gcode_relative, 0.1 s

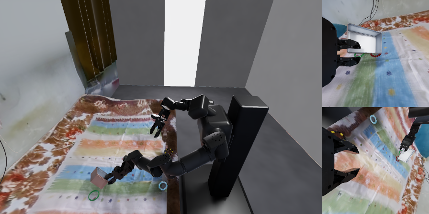R 421 -217 187, 44 39 -81, 65 -76 -1, 30. L 723 200 104, 73 10 -67, -68 7 -73, 2. Camera 283 825 1173, 5 -84 -54, -100 -6 0

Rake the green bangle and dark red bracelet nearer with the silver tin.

T1 G91 G1 X0.0 Y0.0 Z0.0 A0.0 B0.0 C0.0 S29.7
T2 G91 G1 X0.1 Y0.1 Z-2.3 A0.0 B0.0 C0.0 S0.0
